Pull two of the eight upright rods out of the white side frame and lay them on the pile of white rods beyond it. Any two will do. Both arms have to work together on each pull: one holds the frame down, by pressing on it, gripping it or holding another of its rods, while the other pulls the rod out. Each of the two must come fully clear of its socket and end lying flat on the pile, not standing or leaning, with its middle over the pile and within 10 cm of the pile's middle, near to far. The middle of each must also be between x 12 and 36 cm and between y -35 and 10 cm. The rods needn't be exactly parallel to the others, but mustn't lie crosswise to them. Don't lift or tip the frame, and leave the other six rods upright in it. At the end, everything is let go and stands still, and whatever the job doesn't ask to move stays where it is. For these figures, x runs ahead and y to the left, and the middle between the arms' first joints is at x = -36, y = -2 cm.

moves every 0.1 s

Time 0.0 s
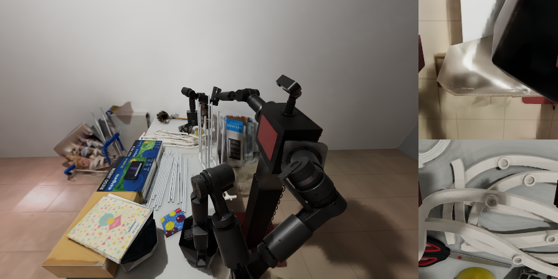C533 R465684548500600504400500498088e510625600 L491670319500600500495500600087e524642288

R500493506 L500499510503497499500
R498485510 L501499517505494497500
R497473513 L500495529507492495500e492490500
R498463515 L499491539509489494500e489485498
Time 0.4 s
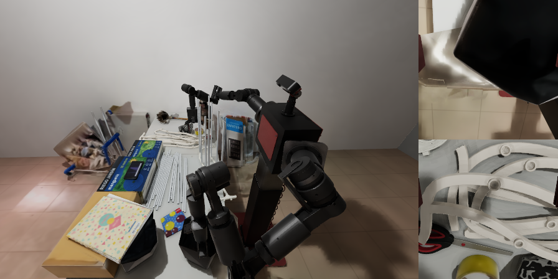C533 R466678551501600504400501498087e510623602 L491669328504600508486493599087e522642289

R498449514498500501500 L497481548511487492500
R497438513496500501500 L496474555513486490500
R498435509494500502500 L494468557513486490500e476480515
R498434504492501502500 L494464556512487490500e479476511
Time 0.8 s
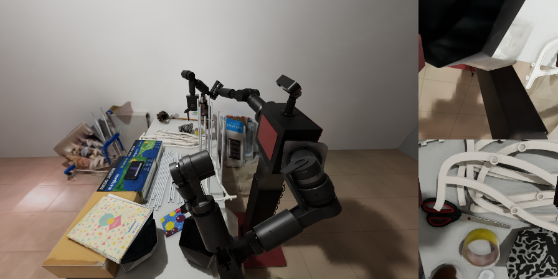C533 R466652558502600498400502499087e507611603 L489657353515594530459478588087e512635297

R499434500490501501500e495463505 L495461552511487489500
R500433497489500501500e498459506 L495460551510487488500
R501434494487500502500 L496459551510488488500
R502434491486501502500 L497458551510489488500
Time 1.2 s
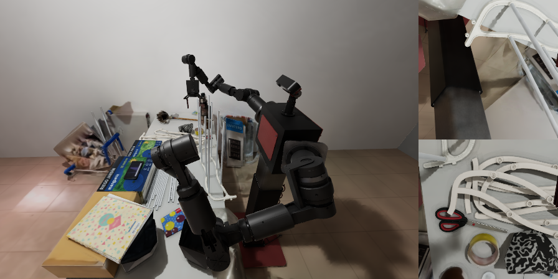C533 R466628557501599483400501500087e505598604 L487642373522586546439475575087e504628304

R504435485484501501500e501466501 L498457550510489486500
R505436481483501501500e504467502 L498457550510489485500
R507439475481502501500 L501458550511488483500
R509442468480502502500 L503458550511488481500
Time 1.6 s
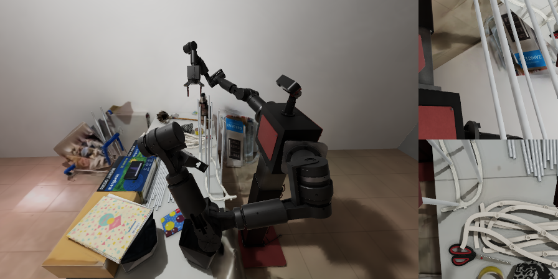C533 R470599548500590456400502504087e505586604 L486621397531568566418484556087e498623314

R512452457480500502500 L505467542510490482500
R515462449481500502500 L507475534508491483500
R518477442485500502500 L507485523506494486500
R519491439490499502500e495514496 L507493515505497490500
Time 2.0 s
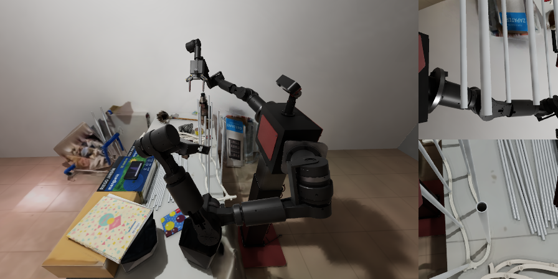C533 R476585526497577436400502507087e503588601 L489610411537552577410498544087e498625319

R517501447495498502500e499507499 L504499506502498495500
R514508456 L502502500
R510508468 L501503499
R508506476 L501503499
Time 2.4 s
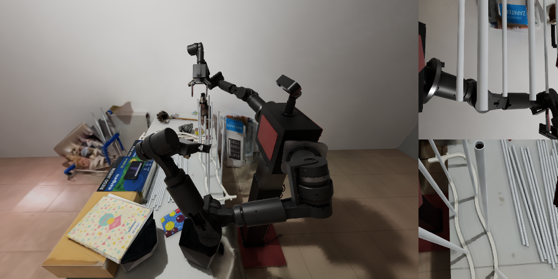C533 R481587510498575434400502505087e502589601 L489610412537549579410500543087e499627319

R504503487 L501502498
R501501496 L500502498
hold
hold
R501511487500500501477 L506508506500500500477
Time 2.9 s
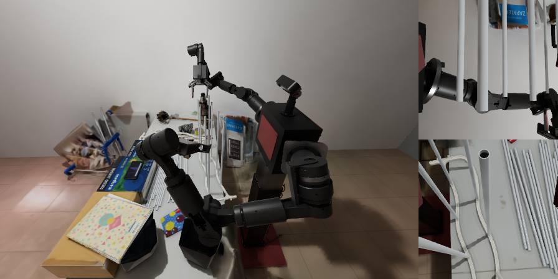C533 R482589506498575434400501505085e502590601 L490610412537549579410500543085e499628319

R502523476500500501477 L511515512500500500477
R502529473500500501463 L514518518500501500462
R501531474500500500482 L514519522500501500480
R500526479500499500474 L512516521500500500474
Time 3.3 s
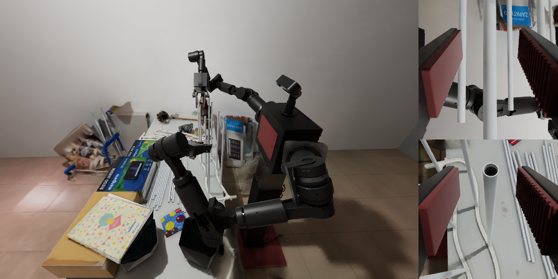C533 R483599496497575434400501505039e502595601 L495617420538549579410500543039e502634321

R500521484500499500485 L509513517499500500485
R500511492500500500464 L505507509499500500464
R500503498500500501477 L502502502500500500476
R500500499500500501488 L500500500500500500488
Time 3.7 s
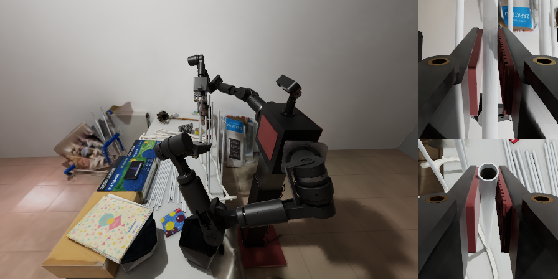C533 R482604493497575434400501505010e502597600 L497620423538549578410500543010e503636323

R500499499500500500491 L499500500500500500490
R500499499500500500491 L499500500500500500490
R500500499500500501491 L500501500500500500490
hold
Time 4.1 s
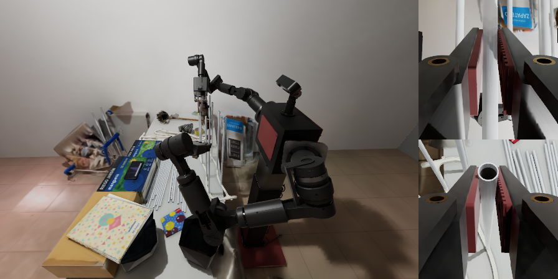C533 R482604493497575434400501505010e502597600 L497620423538549578410500543010e503636323

hold
hold
hold
R499504500
R500509500
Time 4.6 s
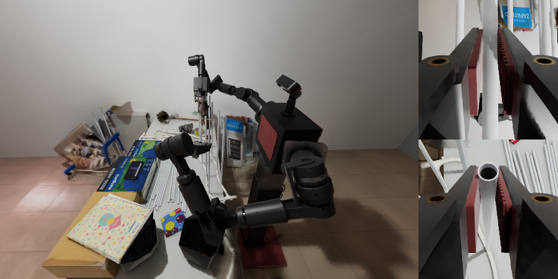C533 R483604493497575433400500505010e502598600 L497620423538549578410500543010e503636323

R501508500 L500497500
R500507501 L500495500
R500506502 L500491500
R500505502 L500488500
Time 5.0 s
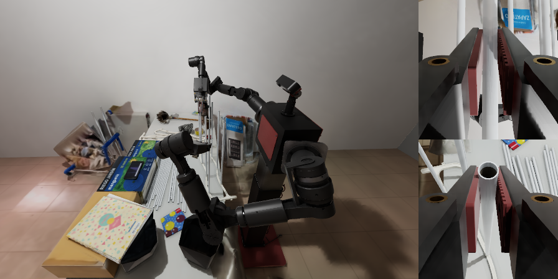C533 R482604492497573432400500505010e502600600 L497619423538550578410500544010e502635323

R500505503 L500484500
R500505503 L500478501
R500505503 L500479500e492483496
R500505503 L500480500e493483495
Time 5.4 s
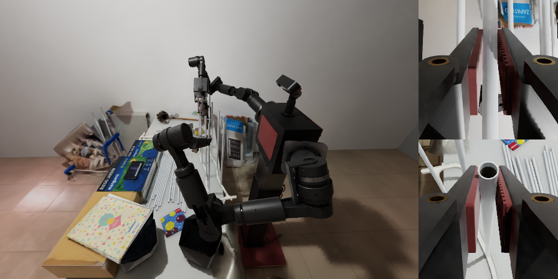C533 R482604491497573432400500505010e502600600 L497610423538550578410500544010e499630324

R500505503 L500489500
R500505503 L500496500
R500505503
R500505503
R500505503
R500505503
R500505503
R500505503
R500505503 L496486499500500501490
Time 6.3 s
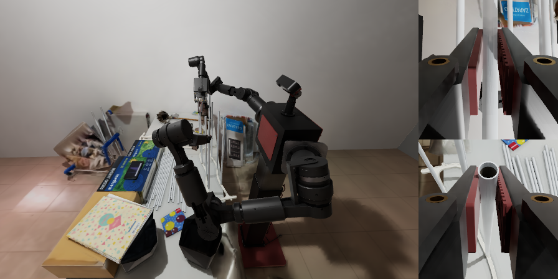C533 R482604491497573432400500505010e502600600 L497607423538550578410500543010e498625324

R500505503 L491472499501501503490
R500505503 L481461499503506515490
R500505503 L472456498504511525490
R500505503 L471468499504513528490
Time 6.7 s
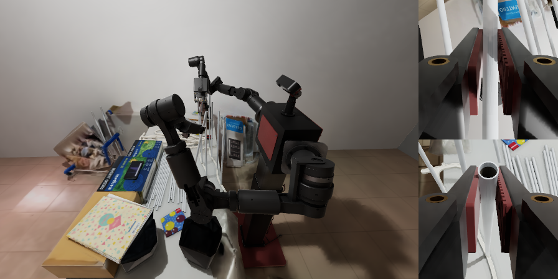C533 R482604491497573432400500505010e502600600 L488592423533555577419474553010e493610328

R500505503 L474482501504514530490
R500505503 L476496501503515530490
R500505503 L477502501503516530490
R500505503 L477509502502516529490
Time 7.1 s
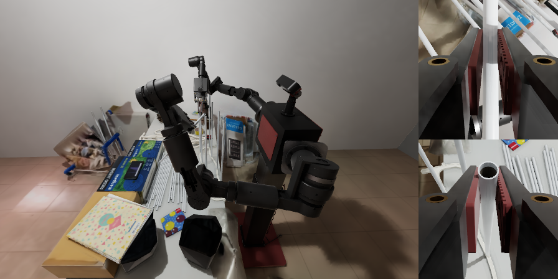C533 R482604491497573432400500505010e502600600 L477592422523564573455440566010e491600332

R500505503 L477513502500516528490
R500505503 L477518502499517528490
R500505503 L477520502499518528490
R500505503 L476525502498519527490
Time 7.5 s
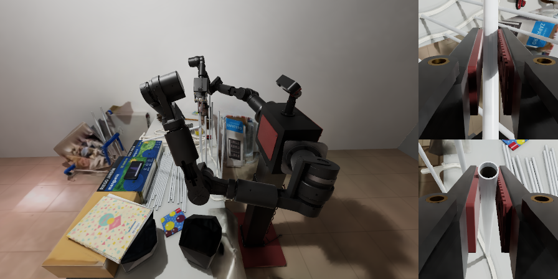C533 R482604491497573432400500505010e502600600 L467599423512573568505431573010e491599335

R500505503 L476528502497519526490
R501505503 L476533502496520525490
R500505503 L476536502495520525490
R500505503 L475542503494521525490
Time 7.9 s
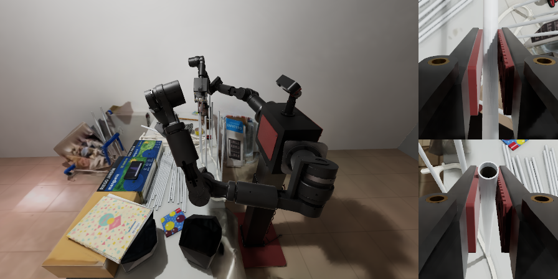C533 R482604491497573432400500505010e502600600 L456613424502579561553448567010e492603335

R500505503 L475547503493521524490
R500504503 L474554503493521523490
R500505503 L473559503492522523490
R500505503 L475564502492520519490
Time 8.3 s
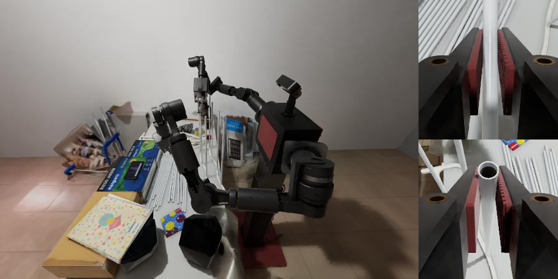C533 R482604491497573432400500505010e502600600 L445636425491584553586480547010e493613334

R500505503 L477567502492517516490
R500505503 L479569502493514513490
R500505503 L482570501494511510490
R500505503 L485570501496508507490e513534501
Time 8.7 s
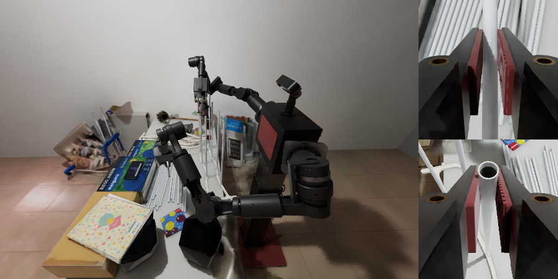C533 R482604491497573432400500505010e502600600 L436663427484587548596502528010e497624333

R500505503 L486570501497505504490e514533503
R500505503 L490572501
R500505503 L491570501
R500505503 L494564500
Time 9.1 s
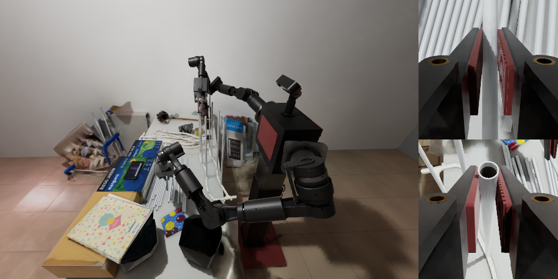C533 R482604491497573432400500505010e502600600 L431692427484587547597505525010e503636334

R500505503 L497557500
R500505503 L499547500
R501505503 L500539500
R500505503 L501527500
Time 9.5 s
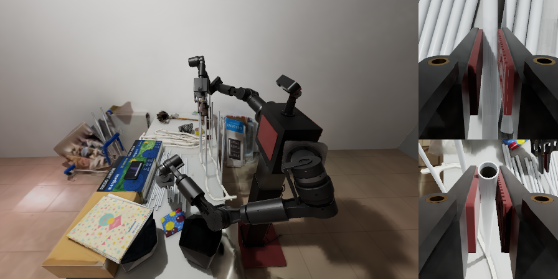C533 R482604491497573432400500505010e502600600 L430708428484587547597505525010e506642335

R500505503 L501518500
R500505503 L500510500500500500515
R500505503 L500506500500500501515
R500505503 L500502501500501501514
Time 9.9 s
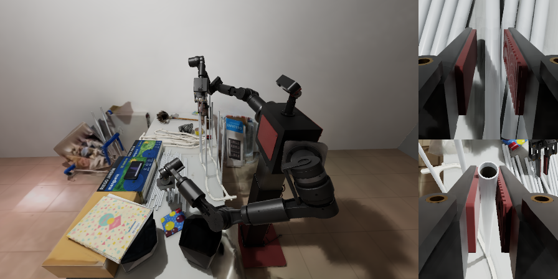C533 R482604491497573432400500505010e502600600 L430714427483587546597505525019e508643336

R500505503 L501501500500501500505
R500505503
R500505503
R501505503
R500505503
R500505503
R500505503
R500505503 L501485499502496497500
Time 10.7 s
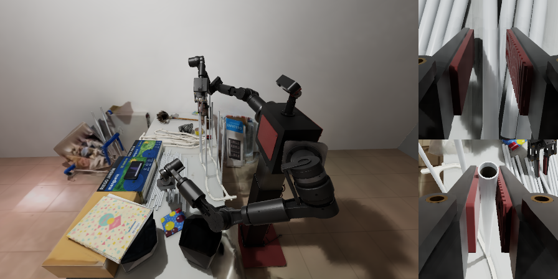C533 R482604491497573431400500505010e502600600 L430715427484587546597505525023e508644336

R500505503 L501471498503492494500
R500505503 L506451498506487488505
R500505503 L511437499508482483505
R500505503 L514432500509479480517
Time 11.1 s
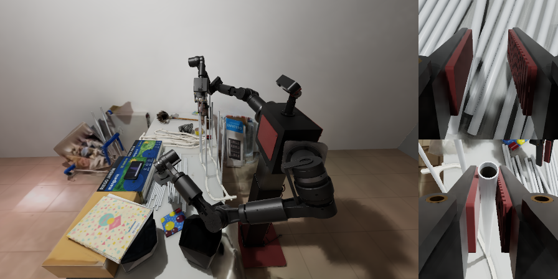C533 R482604491497573431400500505010e502600600 L435694427492585551586480547028e504638333

R500505503 L518432501509477479515
R500505503 L522434502508476476527
R500505503 L525435504508476474519
R501505503 L527436505507476472528
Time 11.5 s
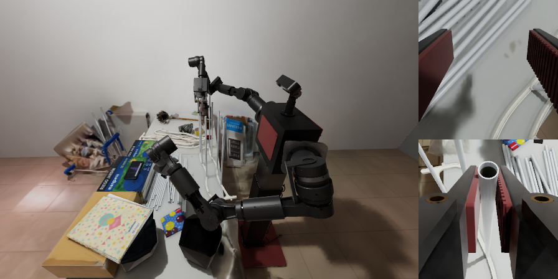C533 R482604491497573431400500505010e502600600 L443670427501581559553450568054e501633333

R501505503 L530438506506476471519
R500505503 L531441508505476470523
R500505503 L531444508504477470515
R500505503 L532447509502478469512
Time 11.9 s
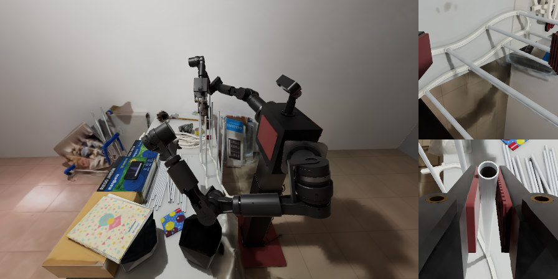C533 R482604491496573432400500505010e502600600 L456645430513573568495432574079e498627334

R500505503 L532449511501479468506
R500505503 L533452513500480467500
R500505503 L533455514500481466500
R500505503 L533460516498482466500
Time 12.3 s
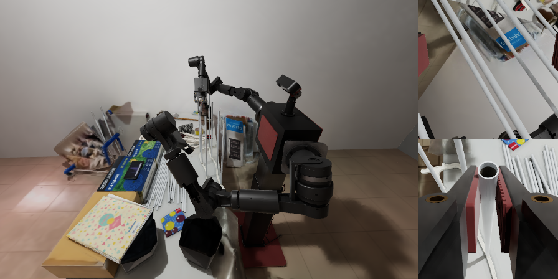C533 R482604491497573431400500505010e502600600 L471623436527561574434455560083e496622338

R500505503 L533463518497483466500
R500504503 L528473519497487471500e502502517
R500505503 L523482519497490476500e503504517
R500505503 L517491518497492481500
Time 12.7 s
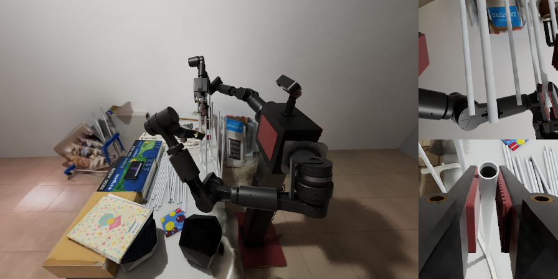C533 R482604491497573431400500505010e502600600 L482613444536552578411492546083e496623344

R501505503 L512496515498495487500
R501505503 L506499508499498494500
R500505503 L502500502
R500505503
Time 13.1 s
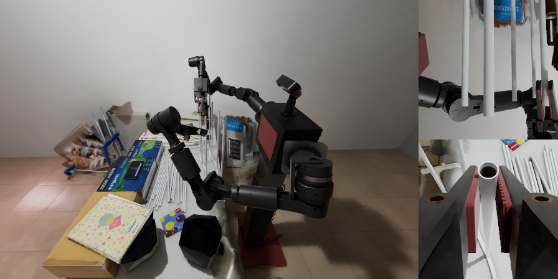C533 R482604491497573431400500505010e502600600 L485611447537550578410500543083e497623346

R500505503
R500505503
R500505503
R500504503
R500505503
R500505503 L505505510500500500481
R500505503 L510511520500500500481
R500505503 L514515525500500500465
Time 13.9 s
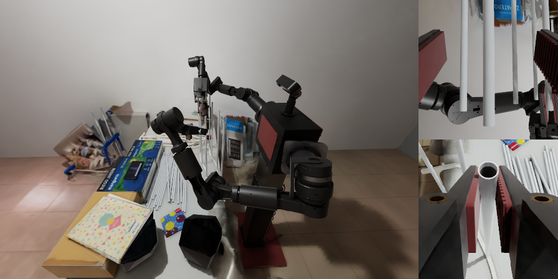C533 R482604491497573431400500505010e502600600 L487614452537550578410500543058e498625348

R501505503 L515517527500500500481
R501505503 L512515523500500499473
R500505503 L510512518500500499484
R500505503 L505507509500500500464
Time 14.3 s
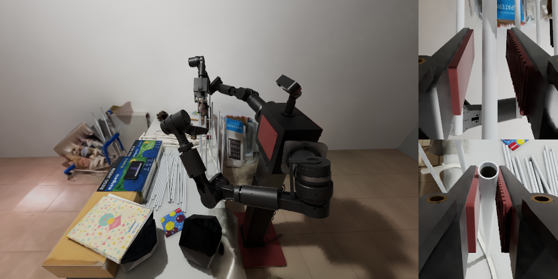C533 R482604491497573431400500505010e502600600 L492619460538549579410500543018e501630352

R500505503 L501502502500500500476
R500505503 L500500500500500500488
R500505503 L500500500500500500490
R500505503 L500500500500500500490
R500505503 L500500500500500500490
R500504503
R500504503
R500505503
R501505503
R501505503
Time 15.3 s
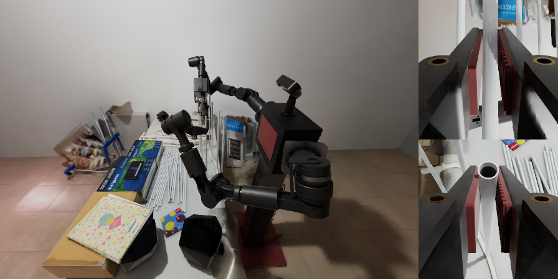C533 R482604491497573432400500505010e502600600 L492619461538549578410500543010e501630352

R500505503
R500505503
R500505503
R500505503 L500498500
R500505503 L500495500
R500505503 L500492500
R500505503 L500489500
R500505503 L500484500
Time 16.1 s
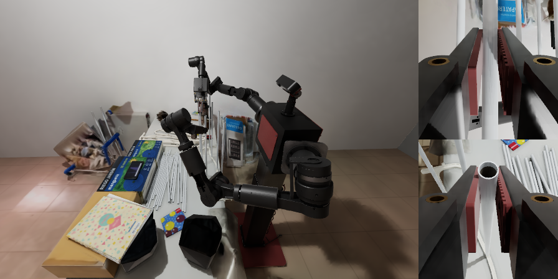C533 R482604491497573431400500505010e502600600 L492617461537550578410500543010e500628353

R500505503 L501478501
R500505503 L500479500
R500505503 L500480500
R500505503 L500488500
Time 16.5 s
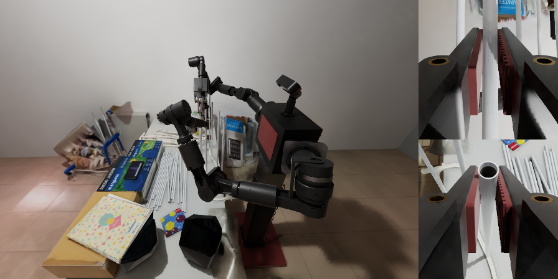C533 R482604491497573431400500505010e502600600 L492608461537549579410500543010e498622354

R500504503 L500497500
R500504503
R501505503
R501505503
R500505503
R500505503
R500505503
R500501503 L497486498500501501490
R500497503 L493472495500501503490
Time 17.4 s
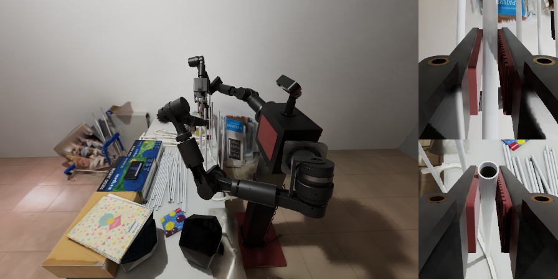C533 R482604491497573432400500505010e501600600 L491605460538550578410500544010e497618354

R501499503501500500521 L485460489503506514490
R501501502501500500521 L479455484505511525490
R500501501500500500528 L478468484504512529490
R500500500500500500515 L480482486504513530490
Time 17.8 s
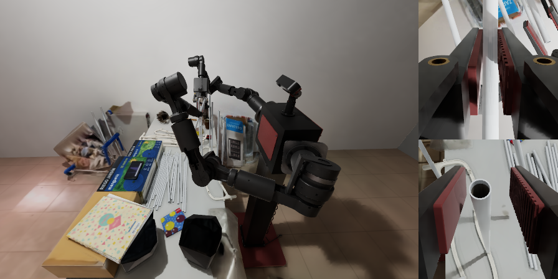C533 R483605492497574433400501505032e502600600 L485590455532556577423469555010e493602354

R500500500500500500518 L480495487503514530490
R500501501500500500512 L481502487502516530490
R500495502500500500516 L481509488501516529490
R500489503500500500511 L482513488501517528490
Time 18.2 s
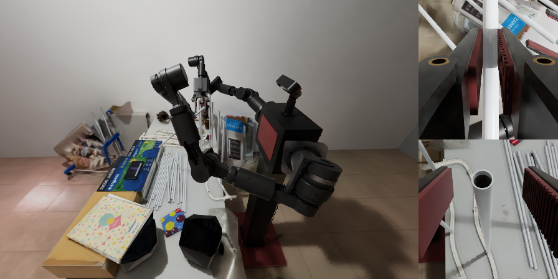C533 R482604493497574433400501505053e502599600 L476593449521567572466436569010e493596353

R501481507500500499514 L482517488500517528490
R501476510500500500509 L482521488499517527490
R501470517500500500517 L482526488497519527490
R501466522500500500513 L481529488497519527490
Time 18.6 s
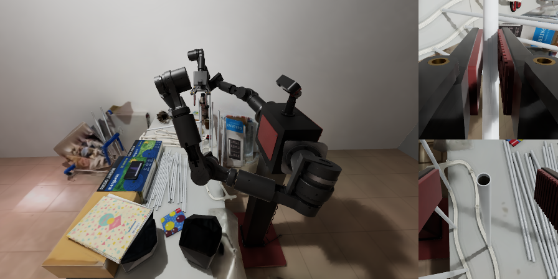C533 R483594499498575433400502505069e502591601 L468602444510574566517433573010e492598350

R501471522500500500516 L481532488496519526490
R501478521500500500510 L481536487495520525490
R501485516500500501510 L481541488494521524490
R501490512500500501506 L480546487494521524490
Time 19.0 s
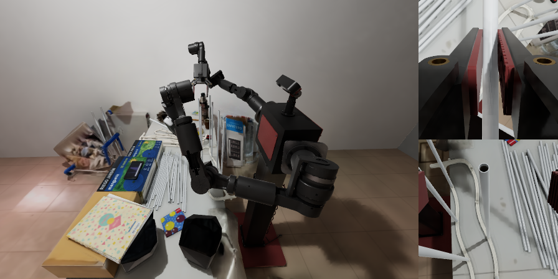C533 R483586506497575433400501505082e503587601 L461615440501580560558451565010e493604347

R500495507 L480554487493522524490
R500498502 L479560486492522523490
L481564487492519519490
L482568487492517516490
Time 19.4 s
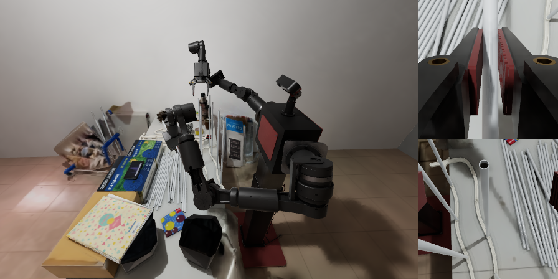C533 R483585508497575433400501505083e503586601 L451642434490585551590487540010e495618340

L484570488493514513490
L485569490494511510490
L488571491496508507490
L490572491497505504490e519537489
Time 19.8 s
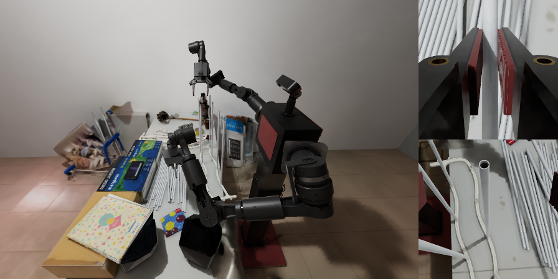C533 R483585508497575433400501505083e503586601 L445670430484587547597504525010e501632333

L492573492498502501490e520535493
L494570496
L496564496
L498558496
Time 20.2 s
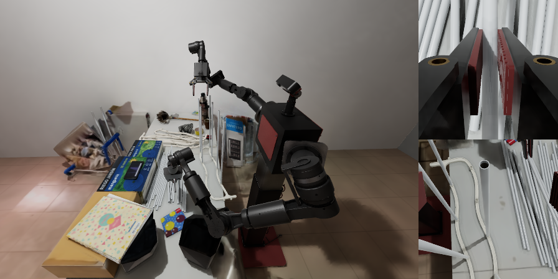C533 R483585508497575433400501505083e503586601 L442697428484587547597505524010e508644331

L500547498
L500538499
L501527499
L501517500
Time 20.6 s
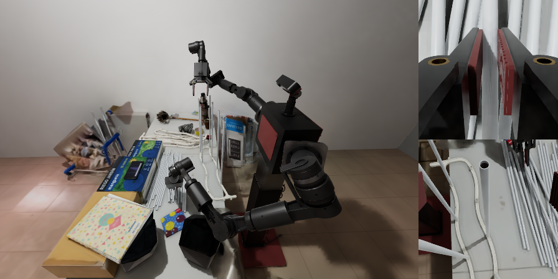C533 R483585508497575433400501505083e503586601 L442712428484587546597504525010e512649330

L500510500500500501515
L500506500500500501515
L500502500500500500514
L500500500500500500505
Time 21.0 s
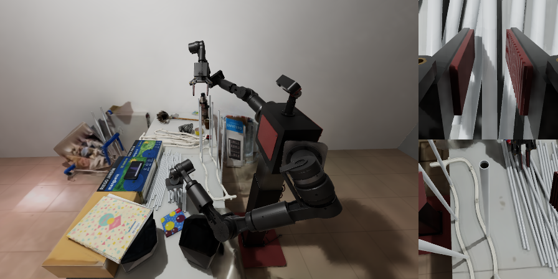C533 R483585508497575433400501505083e503586601 L441714428484587546597505525023e513650330

hold
hold
L500488499
L500476497
L502460490500500500512
